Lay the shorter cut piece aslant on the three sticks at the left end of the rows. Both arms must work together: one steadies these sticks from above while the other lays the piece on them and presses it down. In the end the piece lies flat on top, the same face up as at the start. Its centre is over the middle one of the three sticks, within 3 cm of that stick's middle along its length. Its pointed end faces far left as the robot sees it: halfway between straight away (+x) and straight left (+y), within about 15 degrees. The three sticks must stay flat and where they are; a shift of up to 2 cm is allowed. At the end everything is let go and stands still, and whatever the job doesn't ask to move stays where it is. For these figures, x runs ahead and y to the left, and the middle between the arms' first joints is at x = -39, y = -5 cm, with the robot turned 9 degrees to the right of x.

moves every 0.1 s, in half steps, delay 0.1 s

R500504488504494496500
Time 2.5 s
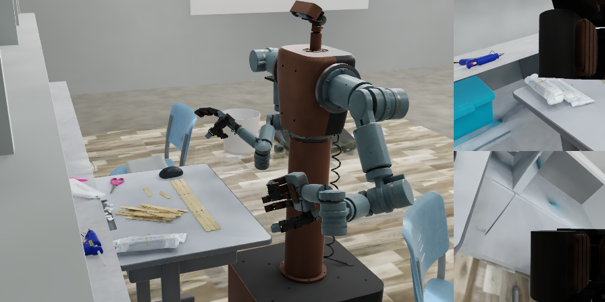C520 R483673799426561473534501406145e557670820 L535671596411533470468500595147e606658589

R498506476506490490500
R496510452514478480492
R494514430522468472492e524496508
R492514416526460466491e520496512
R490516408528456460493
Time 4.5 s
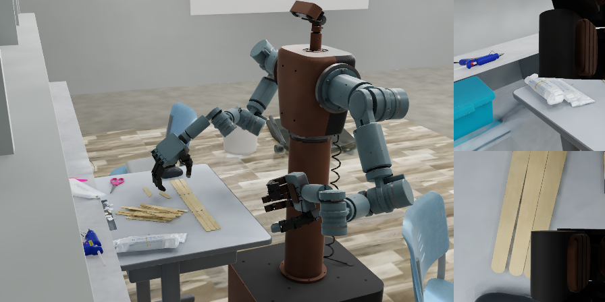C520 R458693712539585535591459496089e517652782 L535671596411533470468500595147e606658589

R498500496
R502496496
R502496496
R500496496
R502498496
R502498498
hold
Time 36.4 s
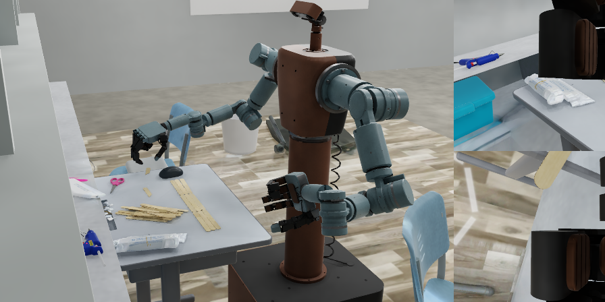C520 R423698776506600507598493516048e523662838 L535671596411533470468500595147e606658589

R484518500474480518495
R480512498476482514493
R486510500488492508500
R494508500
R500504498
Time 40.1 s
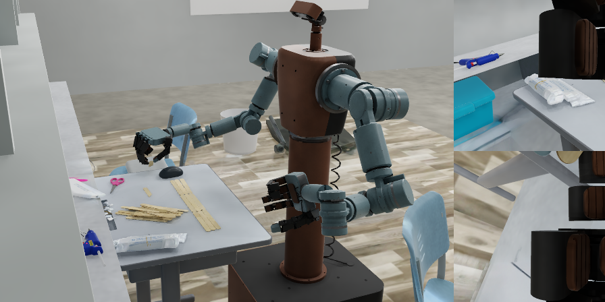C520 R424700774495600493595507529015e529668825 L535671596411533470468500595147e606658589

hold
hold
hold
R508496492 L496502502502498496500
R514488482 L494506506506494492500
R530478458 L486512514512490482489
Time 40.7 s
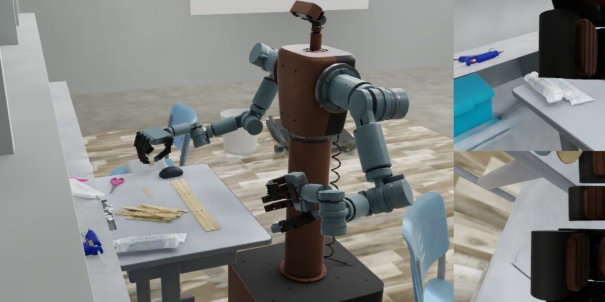C520 R425699773495600493596507529015e531669825 L534671596412536469467499594147e605658590

R544468438 L478518518516486474489e502494494
R552470420504502498500 L472520524520482470489e502494494
R558474406506504494500 L474526528524478462490
R558480400506506494500 L470522528524478464489
R556486398508506494500e468484524 L468520530522480466491
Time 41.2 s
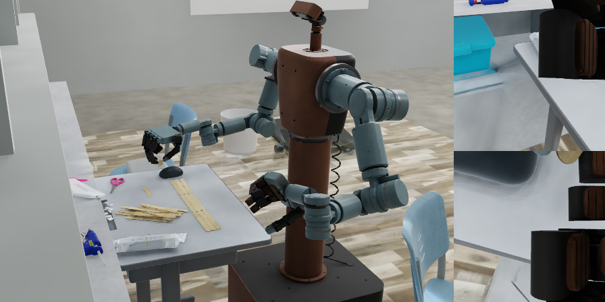C520 R438692753498600496597503526015e537670823 L528677602434566465449495586121e602658591

R554490394508506492500 L468520530522478466489
R550496402512506494500 L468520530524478464491
R552496400510508490500 L470520530524478464490
R556496392506506488500 L468520530524478466491
R560500390504506490500 L470520532524480464489
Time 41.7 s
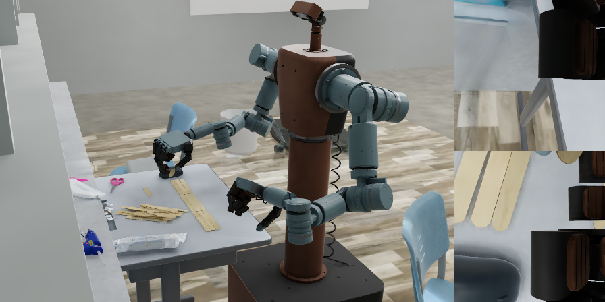C520 R453691725507600504598492518015e528666816 L520683610470591473430498571096e593659597

R560506392506508490500 L470518532522480464491
R562510394506506490500e506476398 L468518534520482470493
R562510394506506492500e504468402 L468520536516484476494
R558512400506506492500 L470524540512488482500
R558512400506504492500 L470528542510492488500
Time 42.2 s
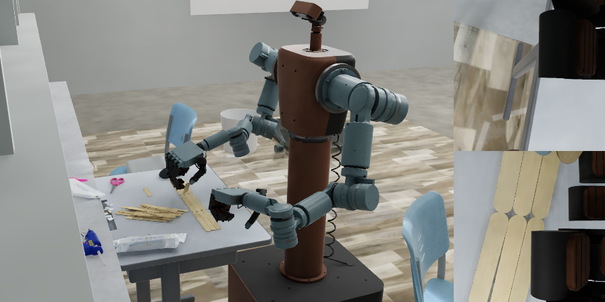C520 R469694697518598509598482509015e531660788 L511689619502599489419508558078e586659604

R554516408506504494500 L470530544506496492500
R550516416504504496500 L472532544
R536518436 L476528542
R526516450 L478524538
R508510474504500504500 L484518526
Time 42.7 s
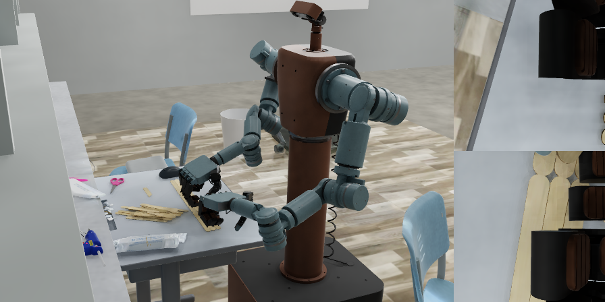C520 R483700674525596510597475506015e534645765 L504698630508599493418510556078e582660610

R500504484504500506500e498464470 L492510516
R498498492 L496504506
R496496498
hold
hold
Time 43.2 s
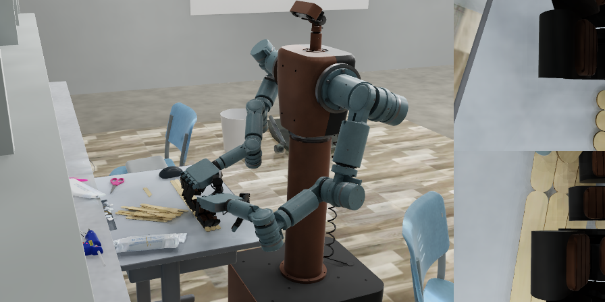C520 R483701672523597512597477504015e534638759 L502700633508599493418510556078e580659612

hold
hold
L498500500
L498504502
L498506502
L496506500
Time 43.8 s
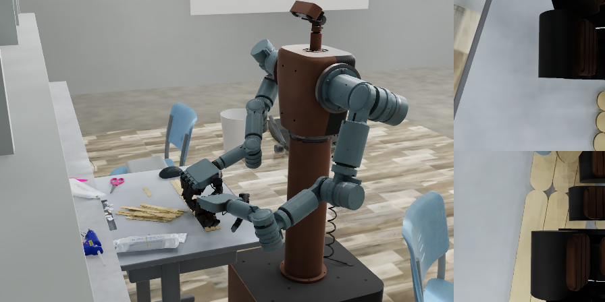C520 R483701672523597512597477504015e534638759 L502700633508599493418510556078e580659612

L496506500
L498506502
L498506502
L496506502
L496506502
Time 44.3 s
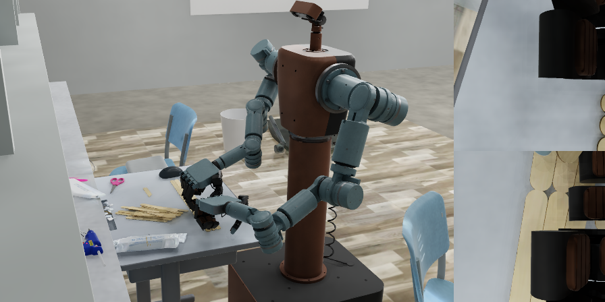C520 R483701672523597512597477504015e534638759 L501702633508599493418510556078e579659612

L498506502
L498504500
L498504500
hold
L500502500
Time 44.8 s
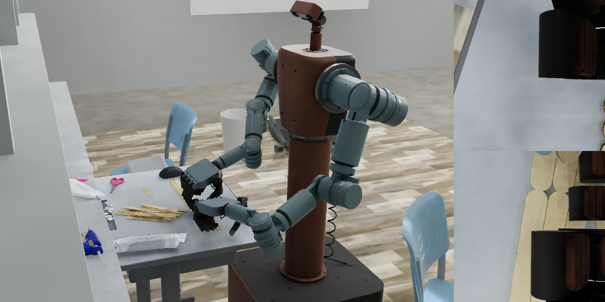C520 R483701672523597512597477504015e534638759 L500703634508599493418510556078e578658612

hold
L500502500
L500504500
hold
hold
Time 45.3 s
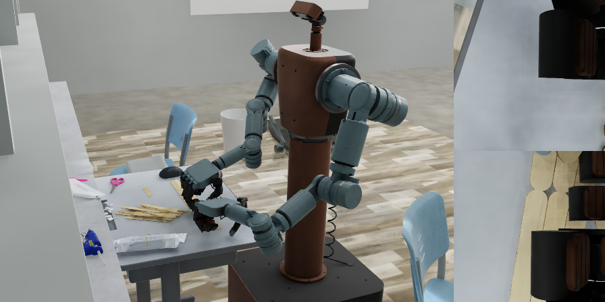C520 R483701672523597512597477504015e534638759 L500704634508599493418510556078e578658612

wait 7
R498506500498502496500
R496512498494506492500
R496514498494506492500
R496516498496504494500
R496512498
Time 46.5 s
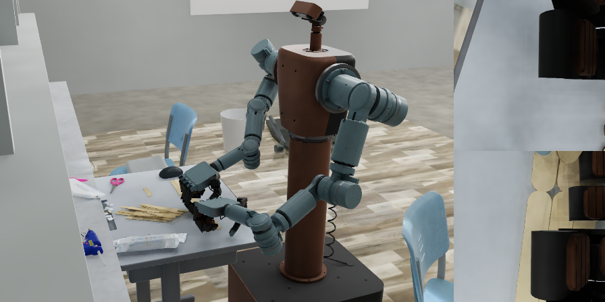C520 R483705672530595507595470502015e534637758 L500704634508599493418510556078e578658612

R498506500
Re490488492
Re486488494
R498496500502500500510
R498494502502500500510
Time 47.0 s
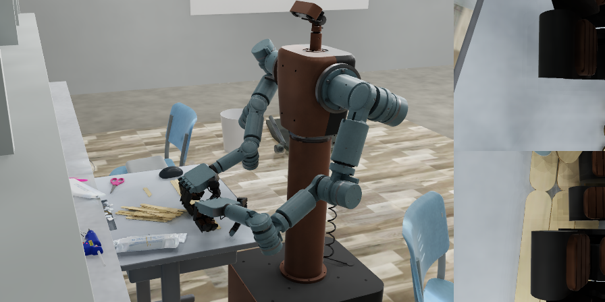C520 R482705672530595507595470501019e532636758 L500704634508599493418510556078e578658612

R498492504500500500507
R496492506
R496488506
R494484508
R514488496508484498500
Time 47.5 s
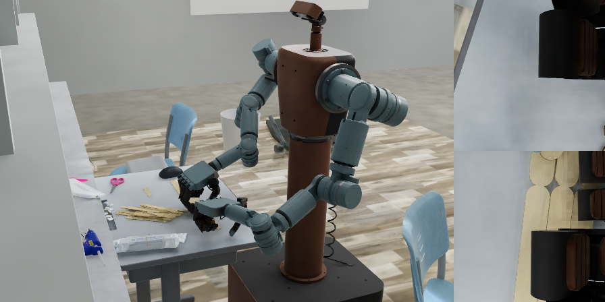C520 R482702673530595507595470502024e526633759 L500704634508599493418510556078e578658612

R526492482518470498500
R528492478518468498500 L500502500
R528492478516470498500
R520494484512480498500e514500494
R512494488506488498500e516506496
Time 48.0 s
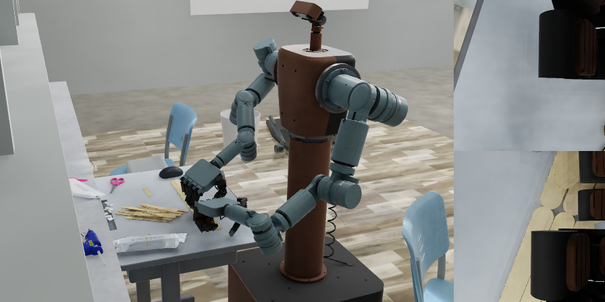C520 R488700669525592531592467522024e522630759 L500704634507599493418510556078e577658612

R508500494502494496500
hold
hold
hold
R504508500
R506514502
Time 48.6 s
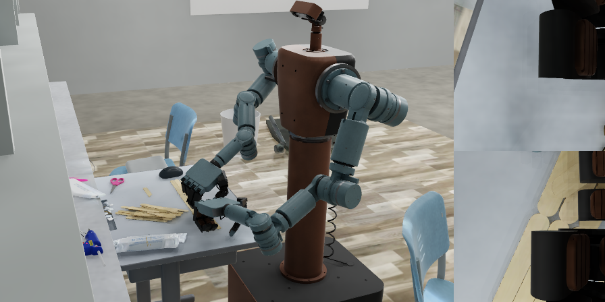C520 R489700668526591532591466524024e524631758 L500704634507599493418510556078e577658612

R504516502
R502518500 L500500500
R500514500
R500508500
R500504500
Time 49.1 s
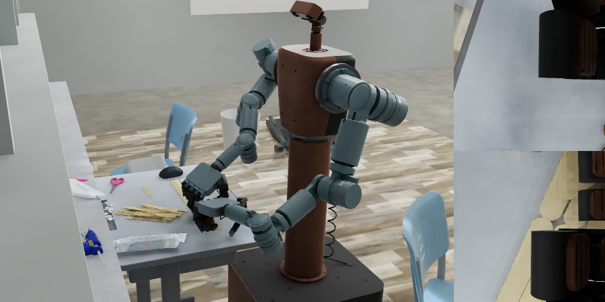C520 R489704668526591532591466523024e527632758 L500704634507599493418510556078e577658612

R500502500500500500505
R500502500500500500505
hold
hold
hold
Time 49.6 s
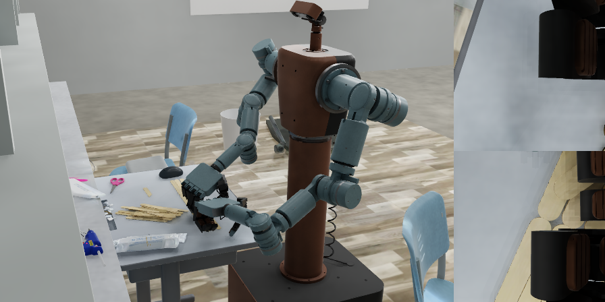C520 R489704668526591532591466523025e529633757 L500704634507599493418510556078e577658612

R502498500
R502496498
R502498496
R502500492
R502500492
R500498492
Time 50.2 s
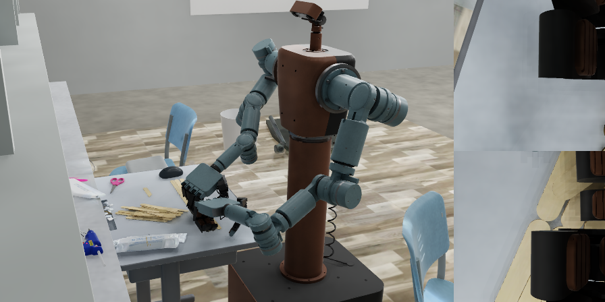C520 R489704667526591532591466523025e530631756 L500704633507599493418510556078e577658612

R500498494
hold
hold
hold
hold
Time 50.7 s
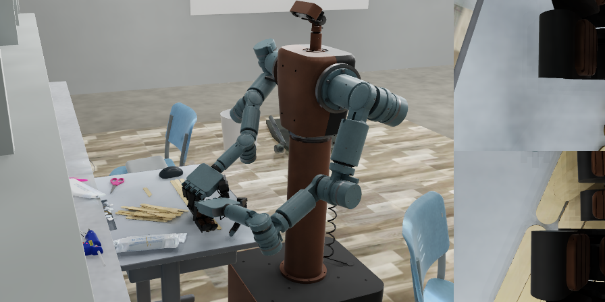C520 R489704666526591532591466524026e528629755 L500704633507599493418510556078e577658612

R500498500
R498496502
R494488510
R490480520
R486470538496500500500e408500556 L500492500
R486460556492500502500e400514578 L500484500
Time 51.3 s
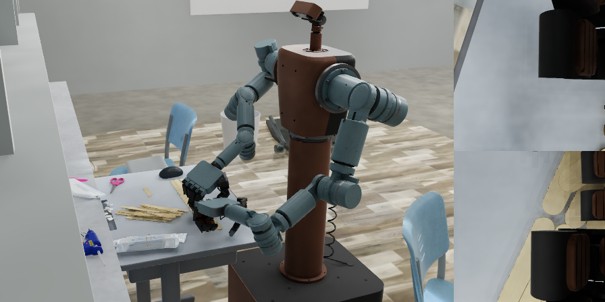C520 R489699671524592532591467525028e517627761 L500703633507599493418510556078e578658612

R494456572486502500509 L506468492
R496452582486502502509 L512456484
R494450582486502502509e442534600 L530450462
R494452582486500502506e462548604 L544444444
R498470558488502500505 L546450436
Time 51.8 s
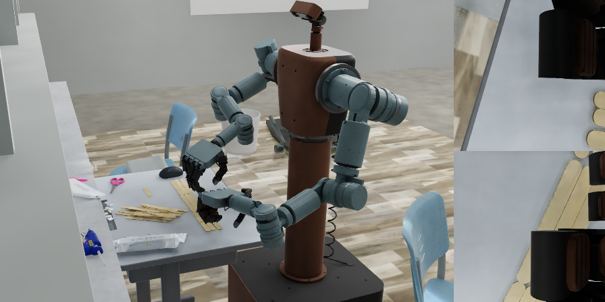C520 R487686691522596519592473528039e498632783 L506691627508599493418510556078e582659609

R498480536494502500500 L546452436
R500490518 L534464454
R500498504e516534514 L520478470
R500498500e518534510 L510490486
R504502500 L502498496
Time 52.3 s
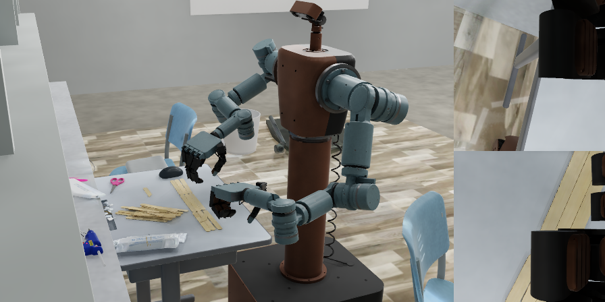C520 R486683696522596516593475528042e496637792 L514683616507599493418510556078e586659602

hold
hold
hold
hold
hold
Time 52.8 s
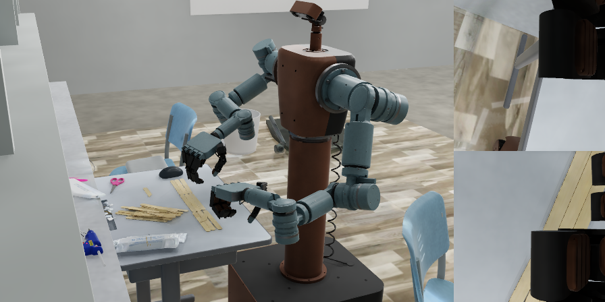C520 R486683696522596516593474528042e497638792 L514683616507599493418510556078e587659601

hold
hold
hold
hold
hold
